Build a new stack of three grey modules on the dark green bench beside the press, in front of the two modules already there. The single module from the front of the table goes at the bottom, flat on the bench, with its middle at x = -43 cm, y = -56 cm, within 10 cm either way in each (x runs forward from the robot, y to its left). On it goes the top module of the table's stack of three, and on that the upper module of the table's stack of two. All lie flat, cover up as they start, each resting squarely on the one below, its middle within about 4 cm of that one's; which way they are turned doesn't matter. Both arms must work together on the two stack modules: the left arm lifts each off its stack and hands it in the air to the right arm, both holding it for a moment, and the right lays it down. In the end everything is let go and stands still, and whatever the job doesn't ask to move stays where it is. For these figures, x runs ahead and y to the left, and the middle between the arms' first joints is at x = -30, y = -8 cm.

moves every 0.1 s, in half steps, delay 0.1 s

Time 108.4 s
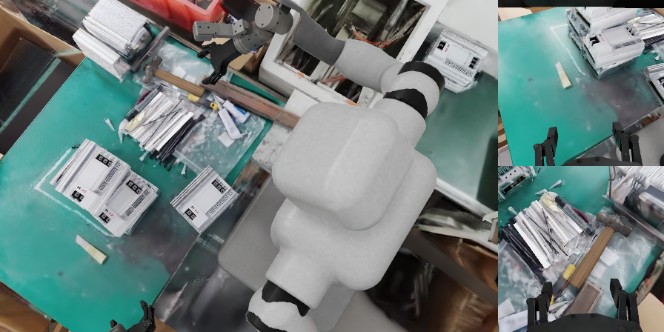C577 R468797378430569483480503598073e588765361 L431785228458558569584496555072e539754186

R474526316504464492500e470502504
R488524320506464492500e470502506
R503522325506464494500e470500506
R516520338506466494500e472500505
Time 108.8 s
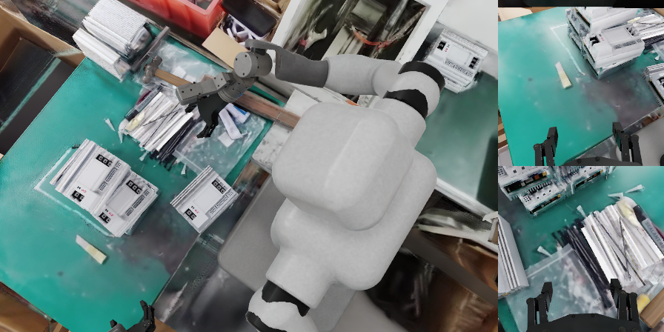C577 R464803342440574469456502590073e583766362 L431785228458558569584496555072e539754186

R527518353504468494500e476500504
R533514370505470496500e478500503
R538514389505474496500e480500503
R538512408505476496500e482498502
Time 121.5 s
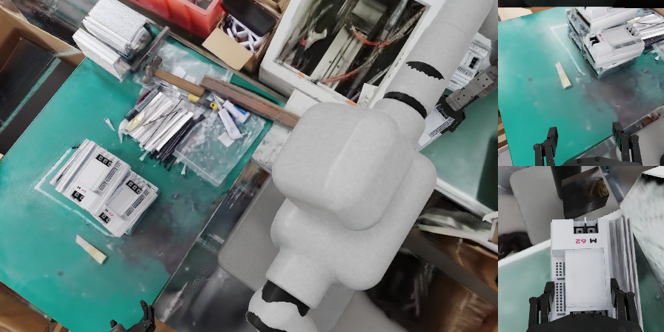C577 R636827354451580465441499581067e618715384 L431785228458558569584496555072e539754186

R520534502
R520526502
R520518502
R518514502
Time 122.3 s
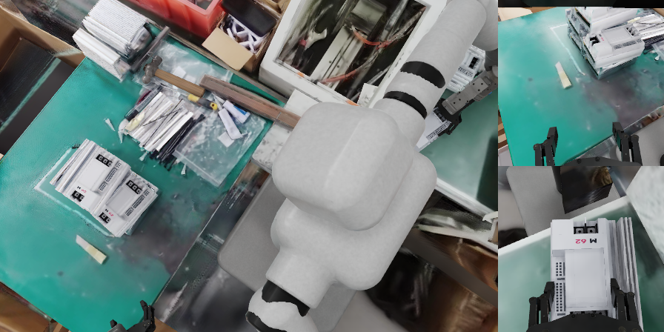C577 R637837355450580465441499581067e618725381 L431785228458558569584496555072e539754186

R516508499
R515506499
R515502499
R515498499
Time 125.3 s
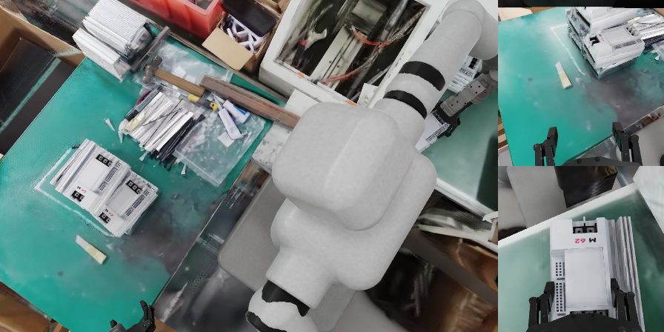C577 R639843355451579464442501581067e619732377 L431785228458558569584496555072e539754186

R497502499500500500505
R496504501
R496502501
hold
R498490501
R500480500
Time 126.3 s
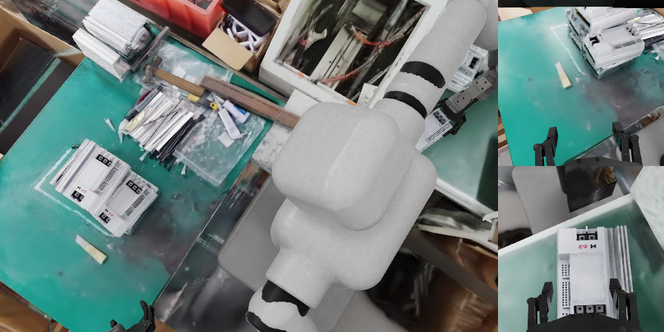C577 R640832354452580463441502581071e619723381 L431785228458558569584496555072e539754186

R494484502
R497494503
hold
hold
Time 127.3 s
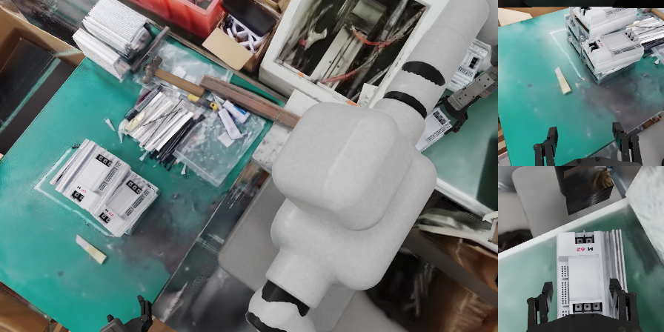C577 R639830354451579464442502581071e619720382 L429784232459559569585497553072e536752183

L498496530497506499500
L494494532
L492492530498504501500e478486480
L493492530497506499500e475482477
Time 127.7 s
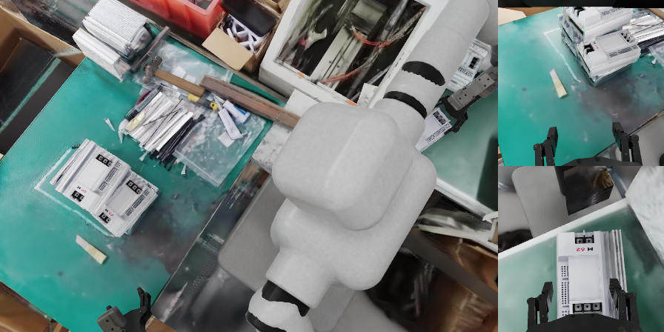C577 R639830354451579464442501581071e619720382 L428783237461560570586497551072e534751181

L499496528495506498500
L495494529497506499500
L494492532498506501500
L492492530498504501500
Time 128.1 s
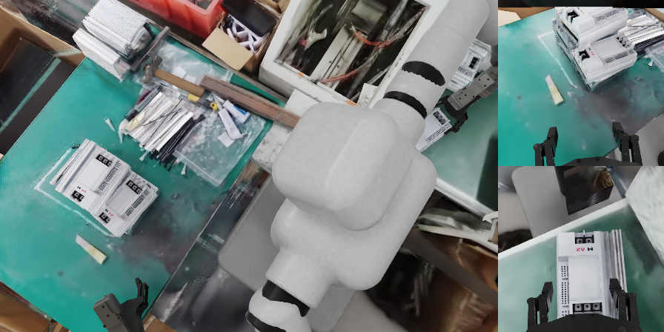C577 R639830354451579464442501581071e619720382 L427782243464562570588497548072e528749177

L493492530498506501500
L493492530498506501500
L493492530
L495492527498504501500
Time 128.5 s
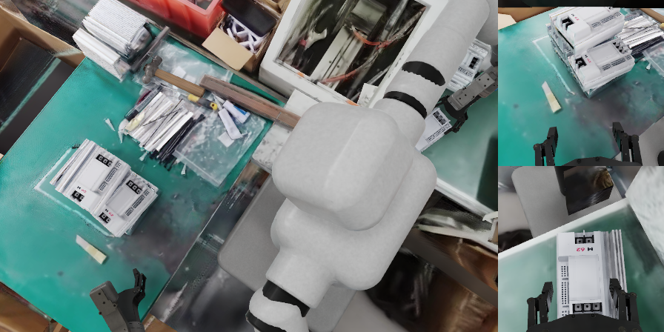C577 R639830354451579464442501581071e619720382 L426781248466563570589498545072e523750176

L495492527498506501500e472496493
L493492528498506501500
L493494530
L493492530498506501500
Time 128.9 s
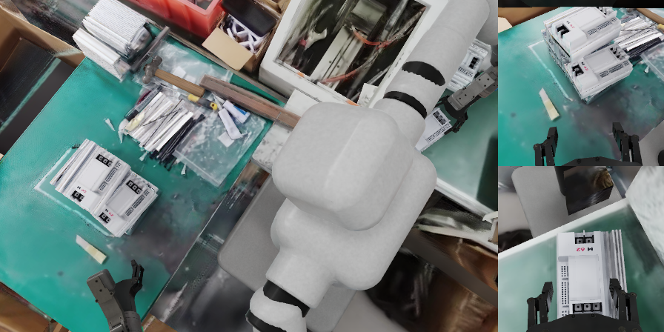C577 R639830354451579464442501581071e619720382 L425780253468564570590498543072e518749176

L494490532498506501500
L492492530498506501500
L494492532
L494494525499504498500
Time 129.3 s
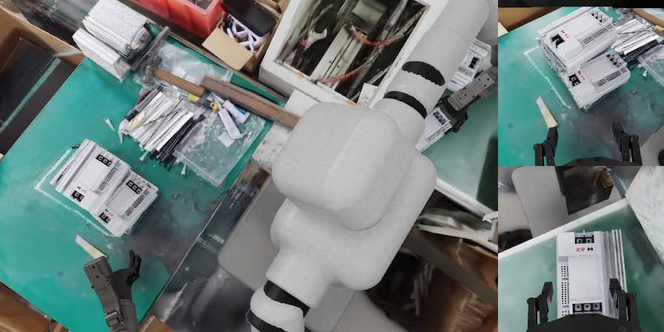C577 R639830354451579464442501581071e619720382 L423779259471565570592499540072e512750176

L494492525499504498500
L492492526498504501500
L493492528498506501500
L493494530
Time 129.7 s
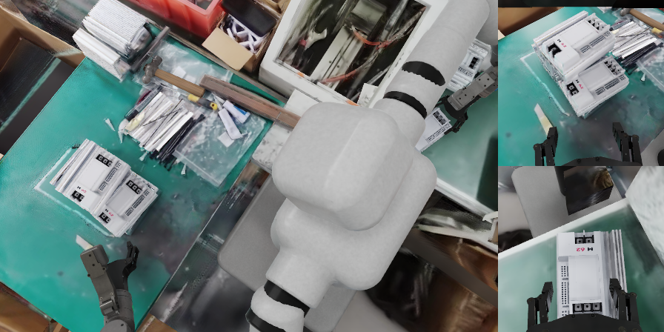C577 R639830354451579464442501581071e619720382 L422777264473566570593499537072e506750176

L491494529497504499500
L493492528497506499500
L491492529
L493494523498504501500
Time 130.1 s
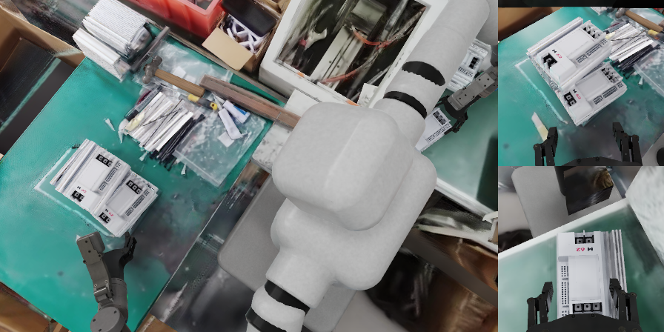C577 R639830354451579464442501581071e619720382 L421776270476567570594499534072e498749177

L493494523e466486499
L492494526498504501500
L492496526496506499500
L491492529
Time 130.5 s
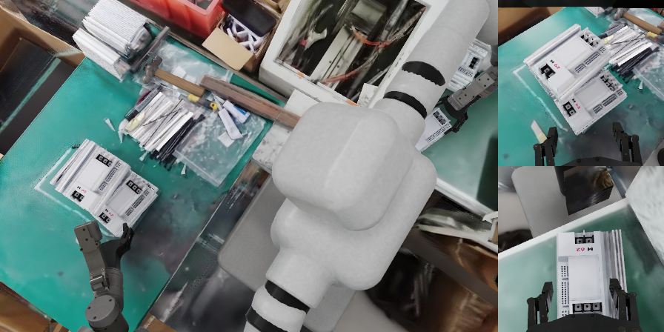C577 R639830354451579464442501581071e619720382 L420775275478569570595499530072e491747178

L491492529498504501500
L493492530498506501500
L491492529
L491492522498504501500
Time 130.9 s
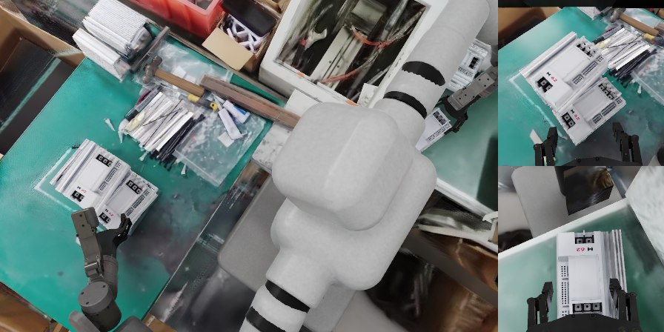C577 R639830354451579464442501581071e619720382 L418774280480569569596500528072e485746180

L493494523497504499500e465476504
L492494526496504499500e461474505
L491496524494506502500
L493492528496506501500
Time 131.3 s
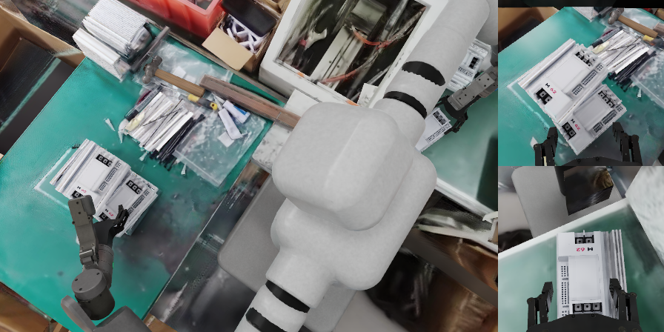C577 R639830354451579464442501581071e619720382 L417773286482571568597500525072e478743182

L491492529497506499500
L491492529497506499500
L490492527496504501500
L493492523496504501500e470480512
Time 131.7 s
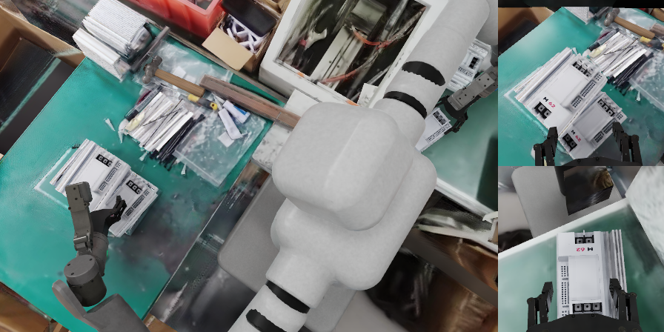C577 R639830354451579464442501581071e619720382 L416772292485573567598501520072e471741186

L494494525494506502500e467474514
L490496525491506503500
L490494527492508503500
L492492530492508503500
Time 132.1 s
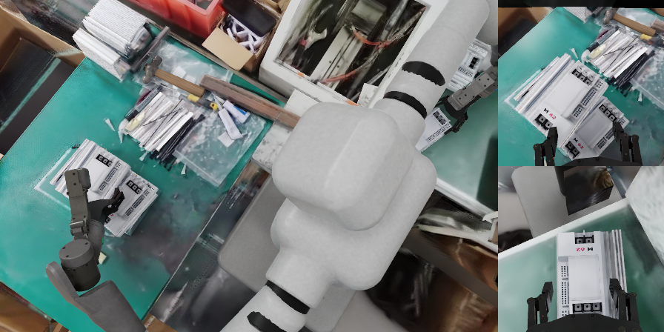C577 R639830354451579464442501581071e619720382 L415771297488576564599502516072e464738190

L491494529492508501500
L492492532492508501500
L492494520494504502500
L495496521491508503500e470472523
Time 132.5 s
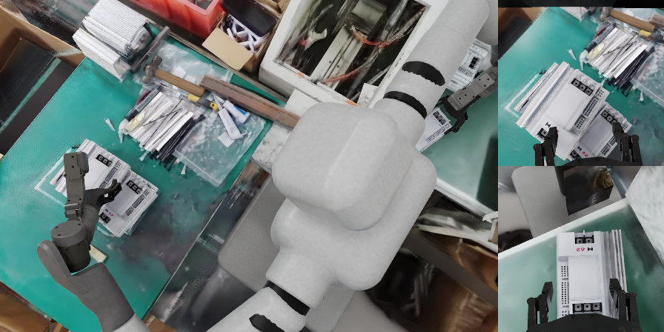C577 R639830354451579464442501581071e619720382 L413770302490579560599504511072e458736196

L493502523483512506500e461462535
L491498524481514507500
L495496517489508504500
L496500512483510506500
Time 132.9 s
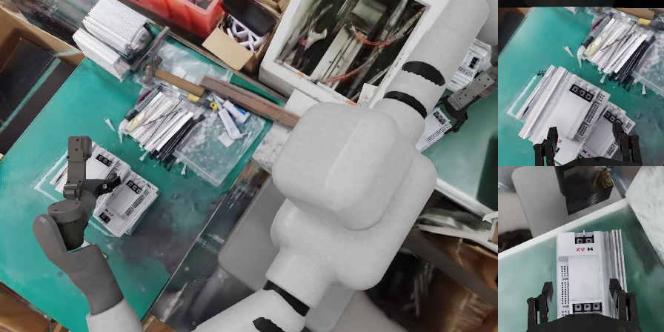C577 R639830354451579464442501581071e619720382 L413771306492585552600508502072e451729204

L497508510474516509500
L498506513470518511500
L498508511470516511500
L498508511470518511500
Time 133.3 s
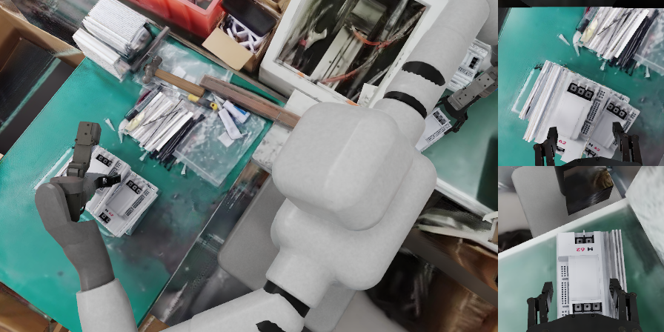C577 R639830354451579464442501581071e619720382 L413773308491594534598513488072e445721212

L497508510470518511500e474432553
L496502508482510508500e484444533
L491498503484508508500
L494504502479512507500
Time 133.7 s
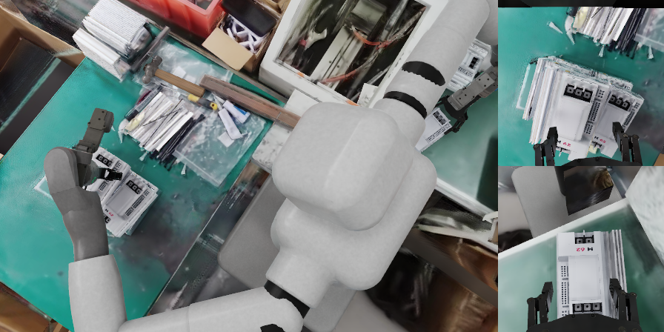C577 R639830354451579464442501581071e619720382 L413775309489598519596515477072e442712222

L498504507482512508500
L498504505482510508500
L498504505481510507500e498450543
L496504508483510506500e499446545
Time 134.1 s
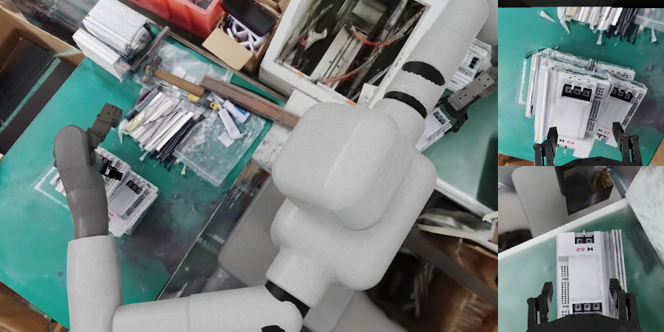C577 R639830354451579464442501581071e619720382 L414777310487599507593515466072e440706229

L490500501486508507500
L494502502485508505500
L497504503483510506500
L498504505484510508500e508460546
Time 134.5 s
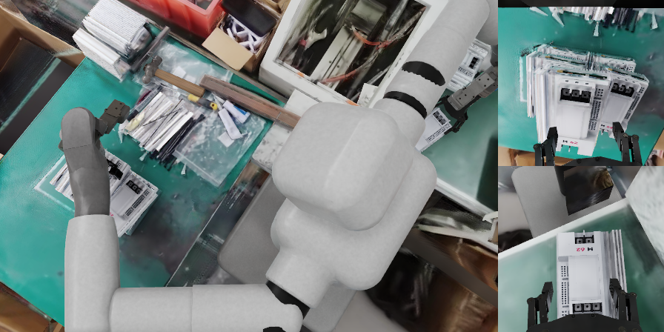C577 R639830354451579464442501581071e619720382 L412777311483599498590515460072e441699237

L497502503486508507500e510458541
L490498501484508508500
L495502504483508506500
L496504506486510507500
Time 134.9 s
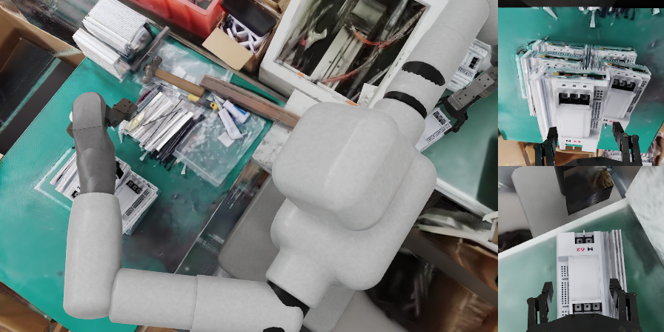C577 R639830354451579464442501581071e619720382 L413778311479597488587513453072e442693245

L495502504489508506500e515470537
L496500501491506503500e516466535
L489494500493502505500
L496498499
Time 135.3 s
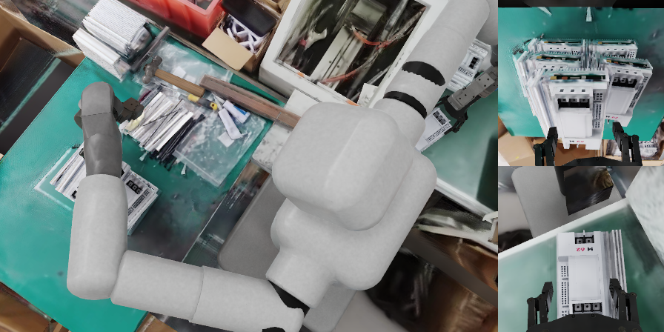C577 R639830354451579464442501581071e619720382 L412779312475595482584512447072e445689252

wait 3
L499502498
L499504496
L499508496499500503500
L501510496e508482512
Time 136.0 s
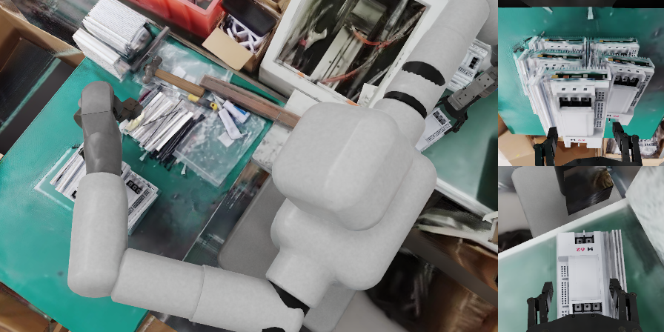C577 R639830354451579464442501581071e619720382 L412779312475595481584512447072e445688253

L501510497e510480516
L491502499
L494506500
L496506501
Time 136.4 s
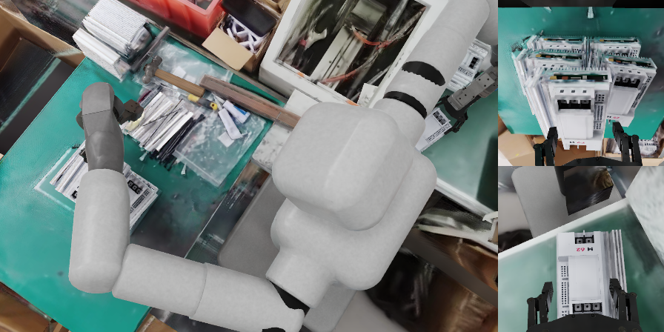C577 R639830354451579464442501581071e619720382 L411781312474595481584512447072e446686255

L499510503e506494513
L499510503e506494513
L492504501
L494504502
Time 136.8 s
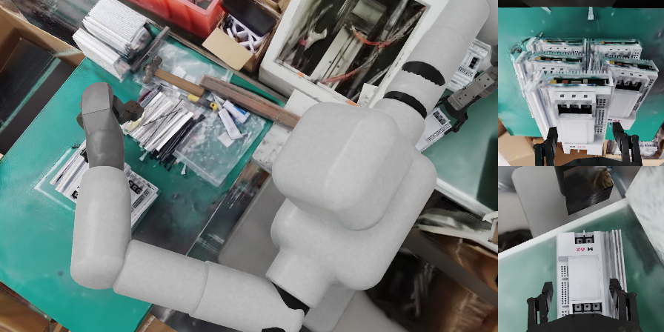C577 R639830354451579464442501581071e619720382 L411782312474595481584512447072e447685256

L497508503
L496510501
L496510501
L498508501
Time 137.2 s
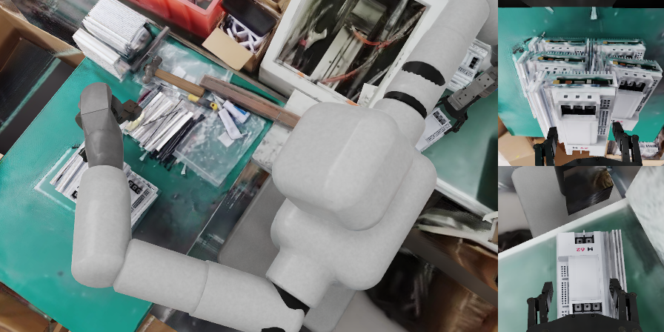C577 R639830354451579464442501581071e619720382 L410783312474595481584512448072e447686257

L500510500497502497500
L500512500
L498512501496500495500
L500512500496500495500
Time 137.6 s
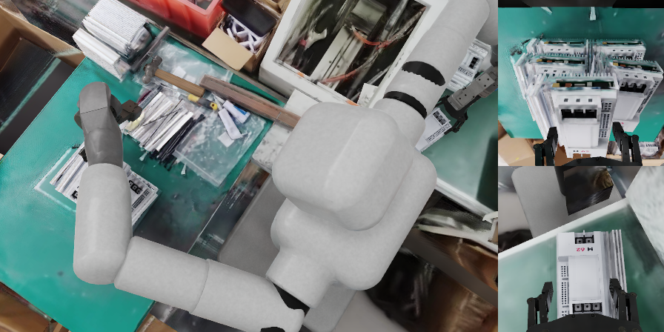C577 R639830354451579464442501581071e619720382 L410784313476595480584510447072e447687258

L497510499497500497500
L501512497496500495500
L500512500496500495500
L500510500498500494500
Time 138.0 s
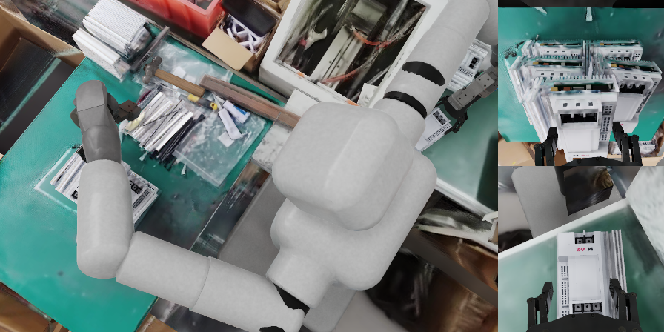C577 R639830354451579464442501581071e619720382 L410786313479595477585506447072e448689261

L499510498498500494500
L499512498496500495500
L502514499496500495500
L502512499496500495500
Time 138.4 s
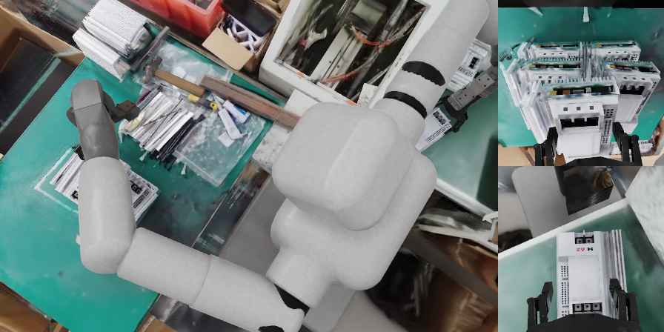C577 R639830354451579464442501581071e619720382 L410788313483595475585502447072e448690262

L501508497
L500504500
hold
hold
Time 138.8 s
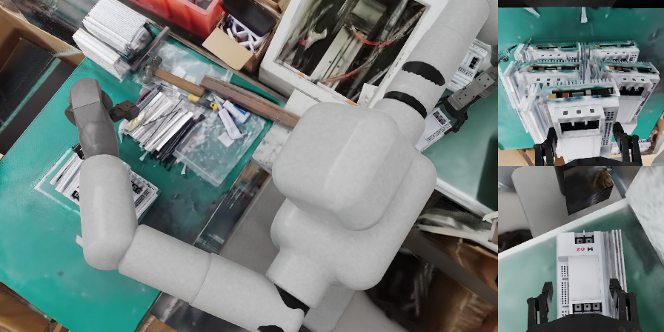C577 R639830354451579464442501581071e619720382 L410788313484595474585500447072e448691264

L501504497
hold
hold
L500502500500500500460
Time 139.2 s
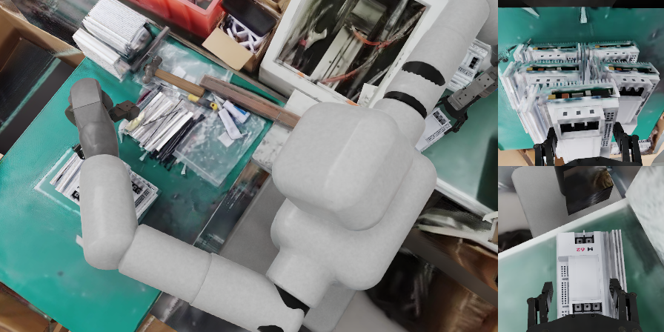C577 R639830354451579464442501581072e619720382 L410788313484595474585500447072e448691264

L500500500500500500460
L500500500500500500460
L500500500500500500460
L500500500500500500460
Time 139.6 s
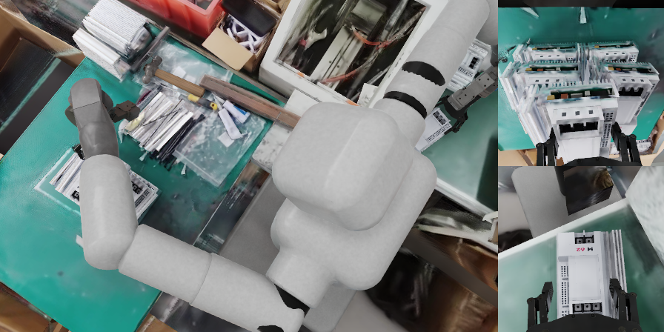C577 R639830354451579464442501581072e619720382 L410789312484595474585500447067e448691264

L500490500
L500480500
L500456500
L493436505
L491442505
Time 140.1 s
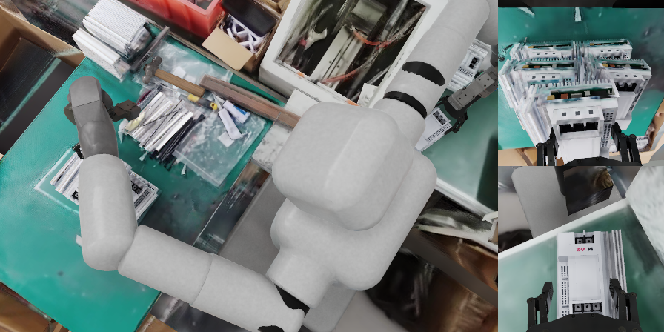C577 R639830354451579464442501581072e619720382 L411784312485595473585498447067e449689263

L493458505
L496476501
L494486502
L494492502
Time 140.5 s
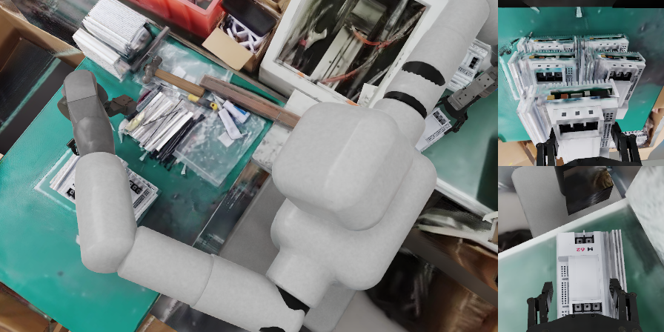C577 R639830354451579464442501581072e619720382 L411779312485595474585499447067e450685262

L495492504
L495492504
L494492502
L496492501
L498494501
L498498501
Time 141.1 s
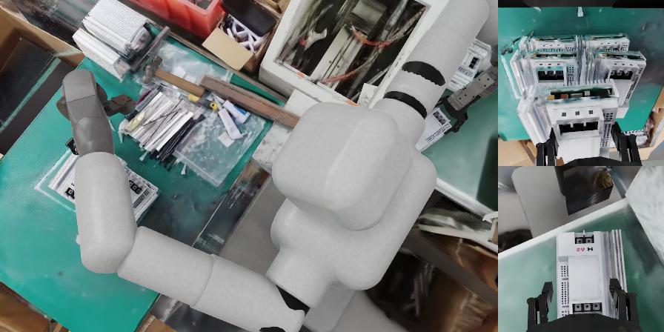C577 R639830354451579464442501581072e619720382 L410778312485595474585499447067e450685262

hold
hold
L497500503501502502490e499498498
L488498508502510506490e499498498
L476498517502522512490e499498496
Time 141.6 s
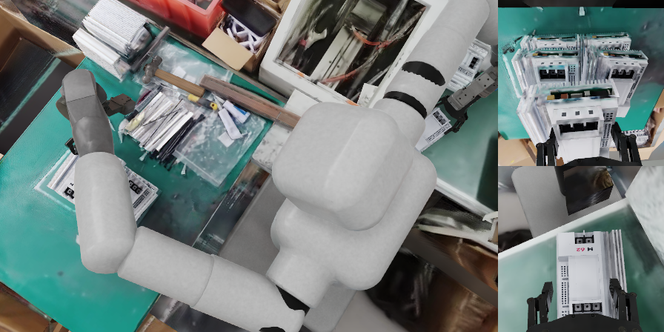C577 R639830354451579464442501581072e619720382 L409778313483595475584501446067e450684262

L467494526501534516490e499498496
L463490540502544518490e499496496
L464486555503552522490e499496496
L468482573504560524490e498496494
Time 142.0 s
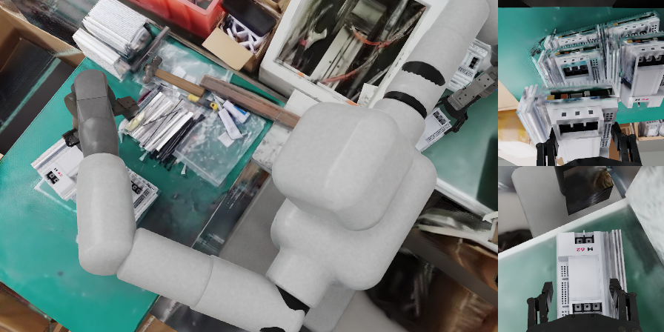C577 R639830355451579464442501581072e619720382 L400776321461591485561513422067e449684261

L483480591506568523490e498496494
L501476608506576523490e499494492
L526474616505582521490e499494492
L555472623507586519490e499494490
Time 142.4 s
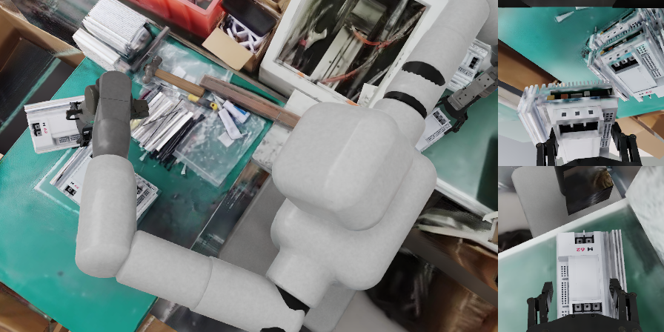C577 R639830354451579464442501581072e619720382 L399771342445582515507523403067e449683260

L586476620504590518490e499494490
L617480610501592516490e499494492
L644488590500592511490e499492490
L663496566496592508490e499492490
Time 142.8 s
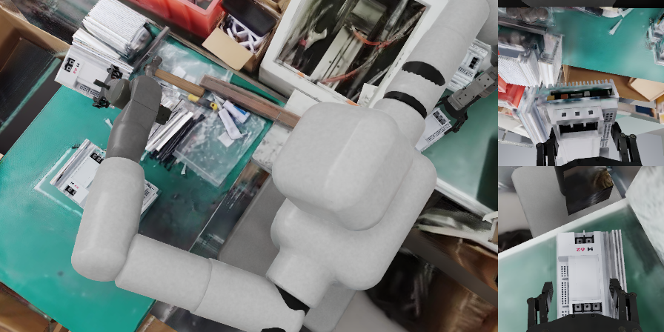C577 R639830354451579464442501581072e619720382 L421767365459576550441520422067e449682258

L672502538492590507490e499494490
L672510508487588506490e499494490
L665516481486582507490e499494490
L652522456481576507490e499494492
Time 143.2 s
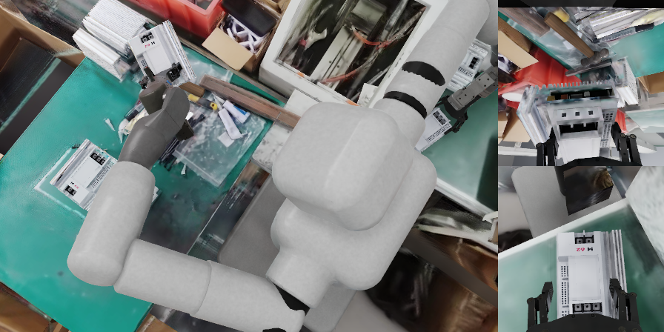C577 R639830354451579464442501581072e619720382 L456770367491580560404510473067e449681256

L635524438479570505490e499496492
L612522427477562508490e499496492
L589520422478554510490e499496492
L572518422479548507490e500496494
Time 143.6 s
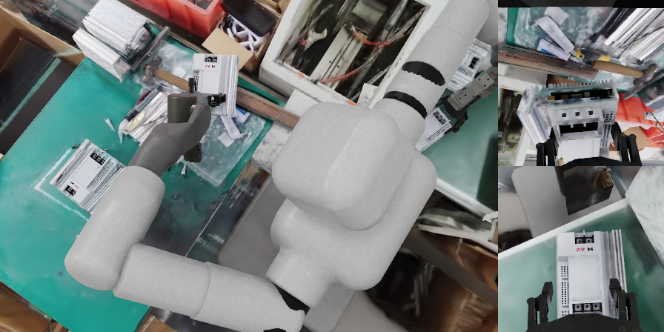C577 R639830354451579464442501581072e619720382 L479776352510589544402502519067e448680255

L553516427481540507490e500496494
L537512436484530508490e500498494
L527508448486522507490e499498496
L521504463491518505490e499498498
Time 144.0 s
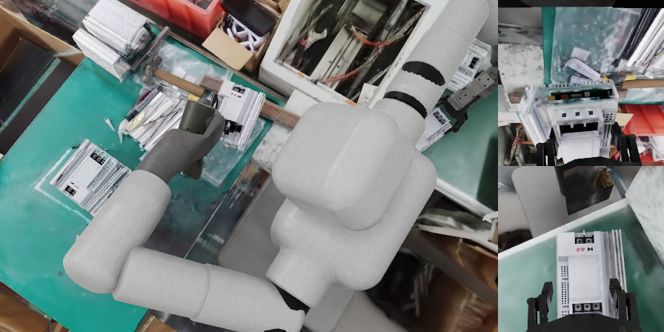C577 R639830354451579464442501581072e619720382 L486779338513595529409500541067e448679254

L514500478496510501490e499498498
L507498491e499500498
L504498499
L504498501
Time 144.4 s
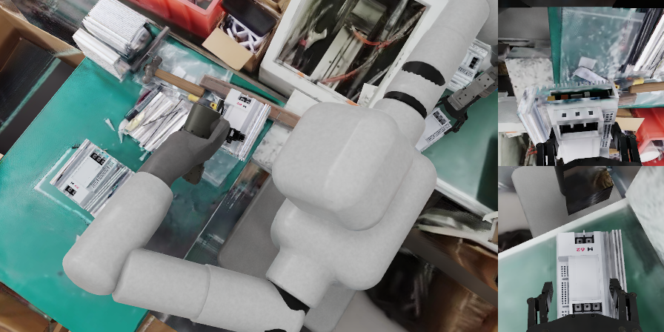C577 R639830355451579464442501581072e619720382 L487780336513595527411500545067e448679253

L504498501
L504498501
L504498501
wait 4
R494492494
R487482488
